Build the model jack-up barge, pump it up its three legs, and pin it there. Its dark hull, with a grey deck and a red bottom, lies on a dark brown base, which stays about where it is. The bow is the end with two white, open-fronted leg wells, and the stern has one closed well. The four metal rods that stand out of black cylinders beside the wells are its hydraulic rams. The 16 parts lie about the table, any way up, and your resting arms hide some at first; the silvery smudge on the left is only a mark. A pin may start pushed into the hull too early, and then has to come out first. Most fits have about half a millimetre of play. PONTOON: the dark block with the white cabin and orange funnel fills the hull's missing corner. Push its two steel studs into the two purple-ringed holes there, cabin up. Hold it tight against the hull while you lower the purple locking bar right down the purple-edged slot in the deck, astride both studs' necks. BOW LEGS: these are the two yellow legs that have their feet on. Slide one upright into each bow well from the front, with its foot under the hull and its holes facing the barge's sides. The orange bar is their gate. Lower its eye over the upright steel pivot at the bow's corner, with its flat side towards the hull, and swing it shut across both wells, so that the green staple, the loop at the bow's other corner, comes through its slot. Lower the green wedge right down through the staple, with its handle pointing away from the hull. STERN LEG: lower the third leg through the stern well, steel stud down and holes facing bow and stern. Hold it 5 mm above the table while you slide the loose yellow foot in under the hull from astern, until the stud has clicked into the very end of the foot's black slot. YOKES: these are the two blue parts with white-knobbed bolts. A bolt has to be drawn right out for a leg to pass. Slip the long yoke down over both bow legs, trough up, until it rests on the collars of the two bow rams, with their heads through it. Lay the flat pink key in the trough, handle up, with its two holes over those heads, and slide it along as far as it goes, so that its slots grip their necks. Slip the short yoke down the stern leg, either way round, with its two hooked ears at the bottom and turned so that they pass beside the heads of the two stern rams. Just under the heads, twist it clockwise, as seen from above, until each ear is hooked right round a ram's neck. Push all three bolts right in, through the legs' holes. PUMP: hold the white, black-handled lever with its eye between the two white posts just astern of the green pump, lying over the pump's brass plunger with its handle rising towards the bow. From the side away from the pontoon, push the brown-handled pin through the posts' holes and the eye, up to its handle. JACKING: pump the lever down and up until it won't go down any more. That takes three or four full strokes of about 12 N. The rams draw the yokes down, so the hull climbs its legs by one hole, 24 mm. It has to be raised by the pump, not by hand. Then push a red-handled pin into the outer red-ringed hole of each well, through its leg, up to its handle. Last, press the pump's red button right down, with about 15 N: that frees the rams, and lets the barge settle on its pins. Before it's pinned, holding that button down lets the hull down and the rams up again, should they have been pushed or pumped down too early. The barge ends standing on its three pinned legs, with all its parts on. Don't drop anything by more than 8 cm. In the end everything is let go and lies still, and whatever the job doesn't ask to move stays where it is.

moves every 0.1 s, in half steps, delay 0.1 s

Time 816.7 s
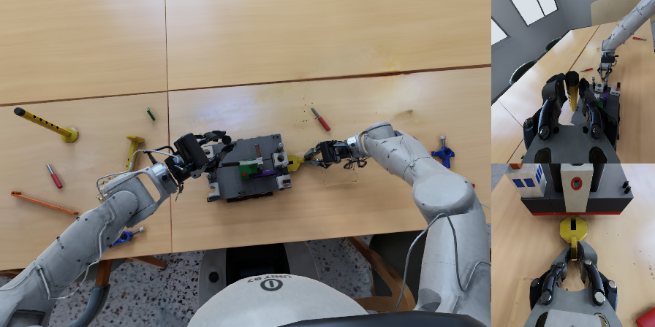C578 R550720299413547485482499598011e604632255 L492644296580513558554525420023e388628200

R498494504 L580490501489486489490
R498494504 L551492498493492493490
R498496504 L551494496492490495490
R498496502 L562496501489482495490
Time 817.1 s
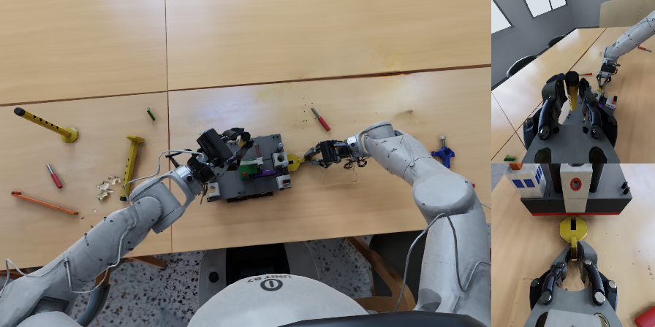C578 R550719299413546485482498598010e604631255 L503644298574513565563516424023e394637206

L583494493487484490490e568566538
L553494494493492493490e548544521
L551496494491490493490
L556502500487484494490
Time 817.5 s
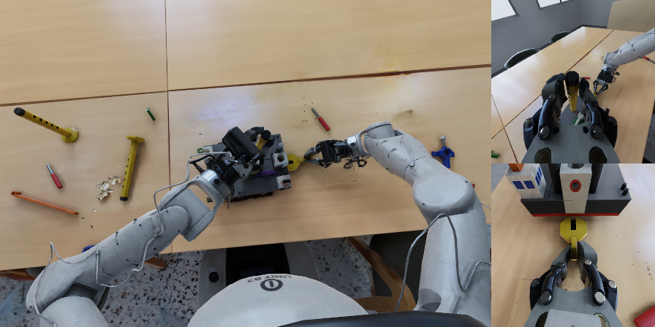C578 R550719299413546485482498598010e604631255 L514643298567516572572508431023e405646212

L571496492489488493490
L555496496492488495490
L536510498494492497490
L524520499496496498490
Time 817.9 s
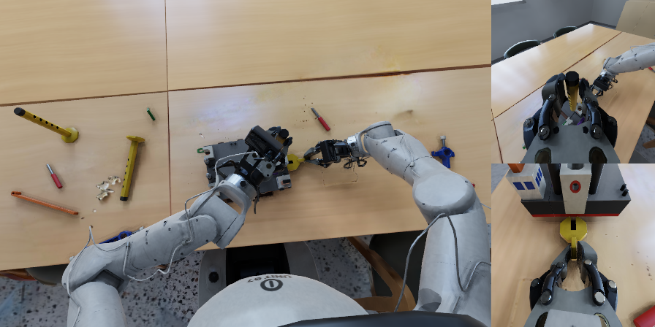C578 R550719299413546485482498598010e604631255 L525643298560519577579501438023e416652218

L516524500496496498490
Re491496505 L514520498
Re491496507 L510516497498498500490
L508512499
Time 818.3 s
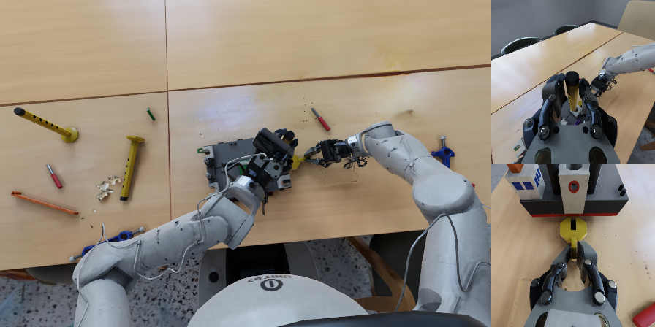C578 R550719300412546486483498599010e604631255 L528647298559520578580499440023e420654218

L508512499496498500490
L506512499
L506512499
L506510499498498498490
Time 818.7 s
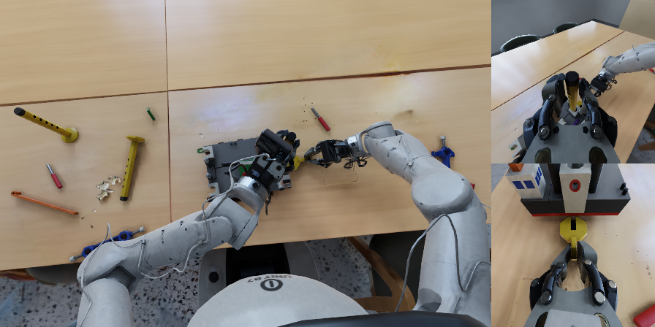C578 R550719299413546485482498598010e603630256 L530649298558521579581498441023e421655219

L504506498e509510491
hold
hold
hold
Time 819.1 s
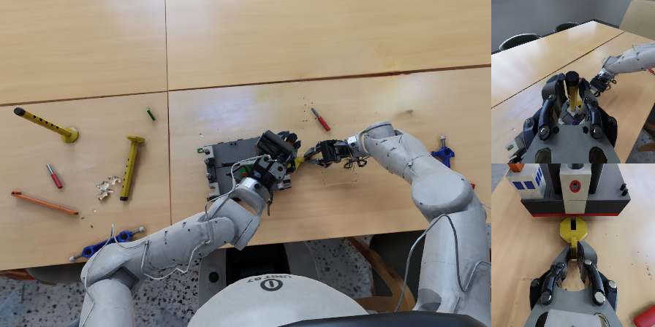C578 R550719299413546485482498598010e603631256 L530650298558521579581497442023e423657218

hold
R498502502 L502504502
R496504504 L504506502500498502490
R496504502 L502508502
R496506500 L504510498
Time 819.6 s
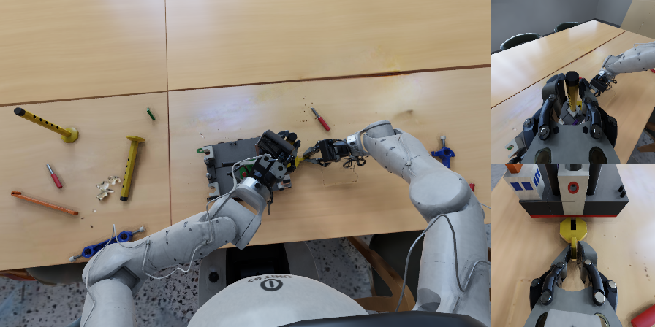C578 R549719300412546485482498598010e602631256 L531651298557521580582497442023e423657218

R498506500 L502512500
R498504500 L502514498
L500508498
L500508498
